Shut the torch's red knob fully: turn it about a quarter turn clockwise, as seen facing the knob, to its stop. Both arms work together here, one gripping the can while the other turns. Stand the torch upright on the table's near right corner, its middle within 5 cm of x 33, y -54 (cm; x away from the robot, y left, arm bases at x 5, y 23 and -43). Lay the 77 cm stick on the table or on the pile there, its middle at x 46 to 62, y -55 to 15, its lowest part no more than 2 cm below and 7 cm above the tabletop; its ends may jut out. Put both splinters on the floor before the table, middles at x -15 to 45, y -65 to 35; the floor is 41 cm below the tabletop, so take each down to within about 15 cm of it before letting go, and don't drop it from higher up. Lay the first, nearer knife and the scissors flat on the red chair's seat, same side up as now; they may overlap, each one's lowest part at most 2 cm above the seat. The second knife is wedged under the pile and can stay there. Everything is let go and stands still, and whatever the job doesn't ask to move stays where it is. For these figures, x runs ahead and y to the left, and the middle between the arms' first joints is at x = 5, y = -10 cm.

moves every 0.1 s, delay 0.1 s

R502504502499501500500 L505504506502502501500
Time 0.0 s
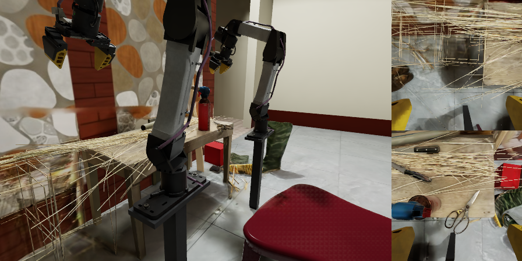C515 R528493547462589527556499583094 L424492392459588526554501584095

R504508504499502500500 L510508512503504502500
R508518509498505499491 L524517529508508504500
R513525514497508500491 L534519543513512508500
R516528517497511500488 L540522554518513510500
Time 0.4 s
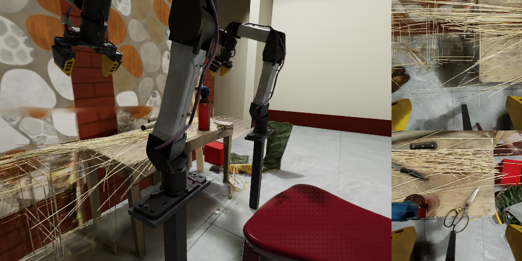C515 R530498549465590525559500581088 L430498396462588529560499580095

R515528518497511501492 L539520559522513511500
R512529517497512502488 L536519563524512512500
R511530516497512503492 L533519564524511512500
R509532514497513503488 L532516565525510512500
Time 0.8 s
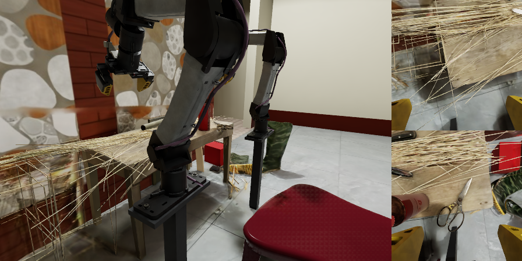C515 R536510554472593524568502573073 L448511412466580550576493565095

R507532512498513503492 L532513566526509512500
R503534509498514503488 L532510567527509511500
R501535508498515503491 L533507567529508511500
R499535506498515502488 L534504567530508510500
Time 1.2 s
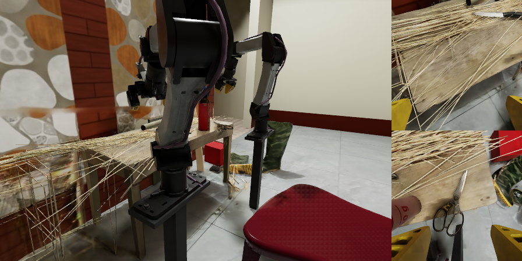C515 R539523557475595521577506564058 L463524430471568567588490547095

R498535505498516501492 L536503568530509509500
R496534502498515501493 L537499569531509509500
R494535500498515500500 L539495569532510508500
R493532498498513500500 L541492570533511508500
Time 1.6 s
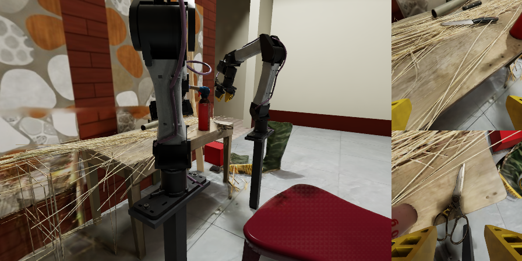C515 R539535556478595520585508552047 L478536448478555580595492531095

R492529499499512500500 L543488569534512507500
R494524500499511500500 L544486570535513507500
R494522499499510500500 L545483570535514507500
R495520498499509499500 L544478574536515506500
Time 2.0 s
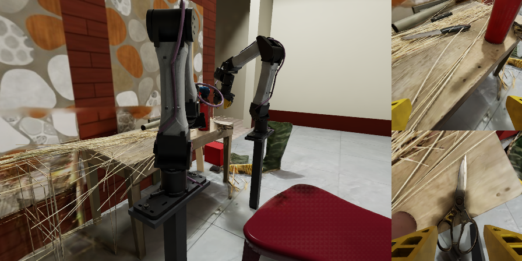C515 R537544555480596519590509543046 L492549466488541590599495515095

R496519497499508499500 L545473577536516505500
R497515498499507499500 L541473570531513504500
R499512499499506499500 L537479561525511503500
R499507500500504499500 L531483548518507502500
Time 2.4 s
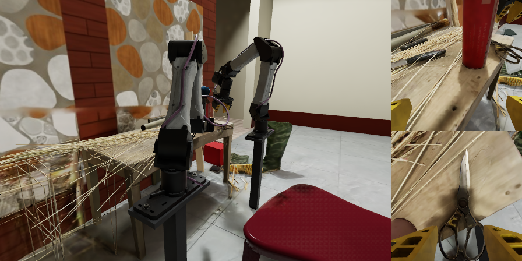C515 R536549554482596519592510537046 L503551489499519598600499502095

R500505500 L525491540512505501500
R501504499 L518496526507503501500
R502504498 L513499518504502500500
R503504498 L509500508
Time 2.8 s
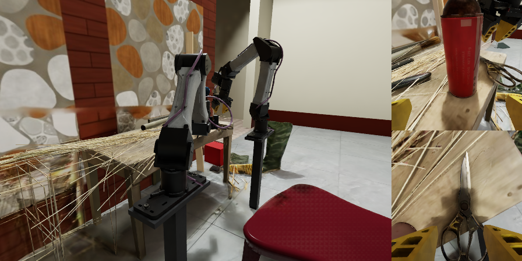C515 R535550554481596520593511535046 L509549502503508600600500497095

R503504497 L507501505
R503504498 L506503502
R502503498 L506503502
R501501499 L505503502
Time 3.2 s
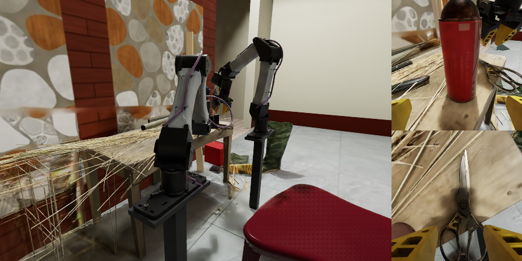C515 R536551554483596520593510535046 L510548503503507600600500497095

L506503502
L505503501
L503502500
hold
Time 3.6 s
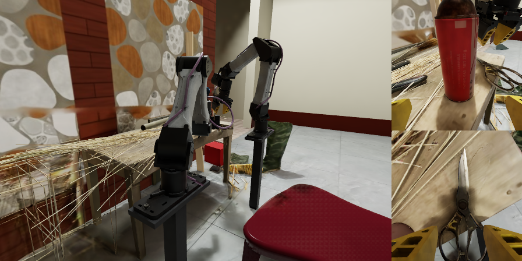C515 R536551554483597520593509535046 L511549504503507600600500497095

hold
hold
hold
R500505501498500498500 L500498506
R499511502496500497500 L500498512
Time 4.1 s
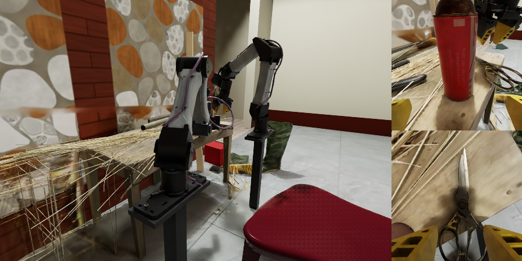C515 R536551554483597519593509535046 L511550504504507600600500496095

R498520504493500494500 L499499523
R496524508491500493500 L497502531
R495525509491500493500 L496505533
R497525508491500493500 L495508532496500501500
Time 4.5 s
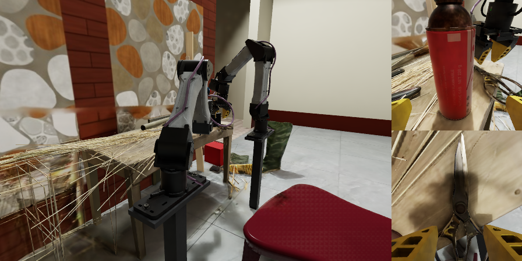C515 R536558553490599511594506534046 L513547510505503600600499495095

R499522505492500494500 L493510529496499501500
R499518505494500495500 L493511526495499501500
R498510505496500497500 L493512518495499501500
R499504504 L493511515495499501500
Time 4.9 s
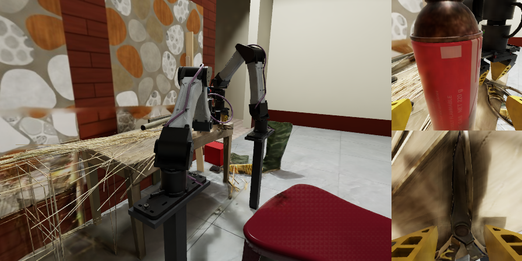C515 R535568555499600501594501534046 L514547521505502600600499495095

R499500504 L493509514496499501500
R500500503 L492508514497499501500
R500500503 L492508512497499501500
R500501503 L492508510497499501500
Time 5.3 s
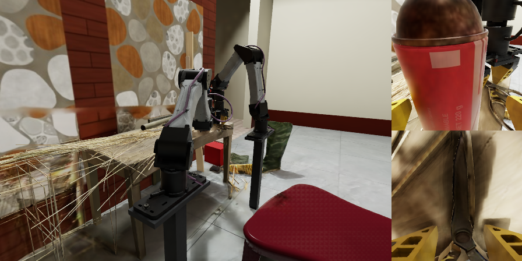C515 R535569555499600500594501534046 L514547525505503600600500495095

R500501503 L492507509497499501500
R500501503 L492506510497499500500
R500501503 L492506510497499500500
R500501503500500500460 L491506507497499500460
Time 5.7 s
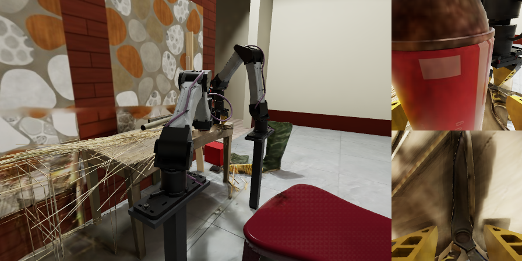C515 R535569555499600500594501534046 L514548528506504600600500494095

R500501503500500500460 L491507503497499500460
R499501501500499501474 L492507501497499500460
R499501500500500501478 L494507501497499500460
R499500500500500501477 L494507501497499500460
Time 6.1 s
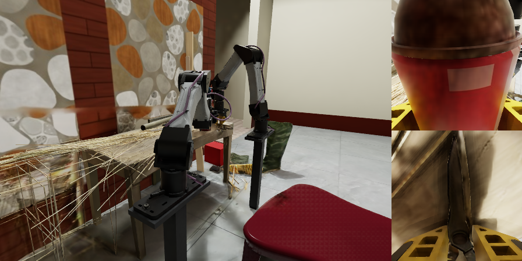C515 R535569555500600500594500534023 L514547529506504600600500494066

R500501499499500500477 L494507501497499500460
L494507501
L495507500
L495507500
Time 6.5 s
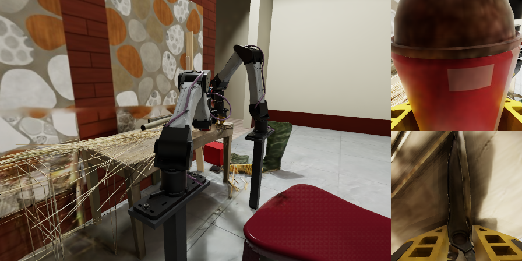C515 R535569555500600500594500534023 L514547529506504600600500494066

L495507500
L496506500
L497506500
L497506499
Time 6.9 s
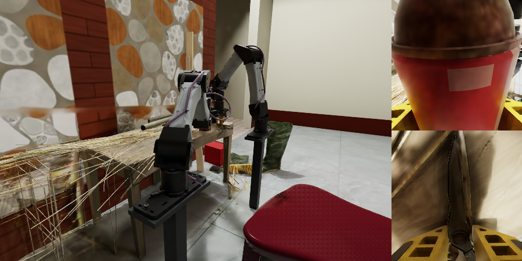C515 R535569555500600500594500534023 L514547530506504600600500494066

L497506499
L497506499
L497506499
L497506499
L497506499
L497506499
L497506499
L497506499
R500498500 L497500499
R500495500 L498494499
R500489500 L498478499
R500483501 L498463499
R500482501 L498461498
R500477501 L501448498503500500490
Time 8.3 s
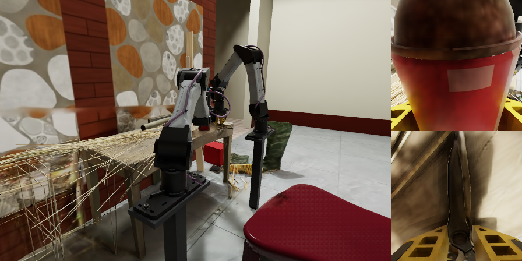C515 R535568555501600499594500534023 L512547530505510599600500495066

R500474500 L504434499507501500490
R500473500 L507427499509501499490
R500475500 L509428500512502499490
R500478500503500502490 L511429502516503498490
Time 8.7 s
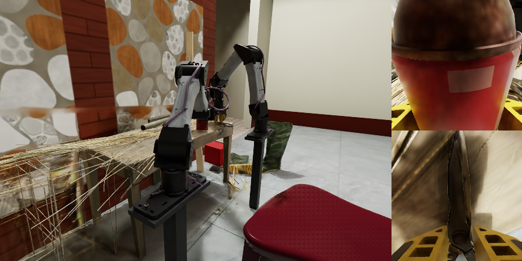C515 R535566556502600498594499534023 L510547529503520598600501497066

R500480500503500502490 L513429503518503498490
R499482501503500503490 L513429503519503497490
R499482501503500502490 L513429503519503497490
R499482501503500502490 L513429503519503497490
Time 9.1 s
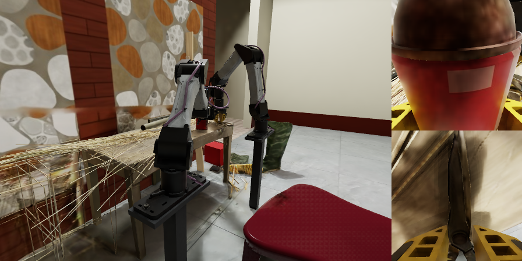C515 R535565555502600498594499534023 L509547528502523597600502498066

R499477501503500502490 L509419500519504497490
R499483501 L508420500520504497490
R499490500 L507423502521504497490
R501490499 L505419500521505496490
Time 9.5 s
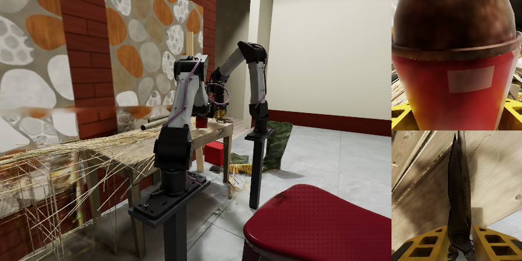C515 R535559556499600501594500534023 L509543527502525597600503497066

R501481495499498499490 L496431490520507496490
R501471493500496500490 L487438480519509496490
R500463485500492500490 L481442478519509496490
R501462476499488500490 L481441482522509496490
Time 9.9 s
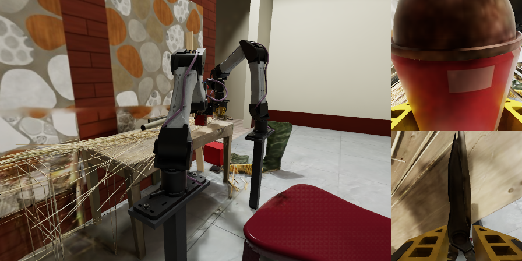C515 R535553555499600501594500535023 L506541521506527596600501493066

R501464470498486499490 L487437486524510496490
R498471463498484498490 L493435487525512497490
R496476459498484498490 L496434487526513497490
R493479457498484498490 L495433487527513498490
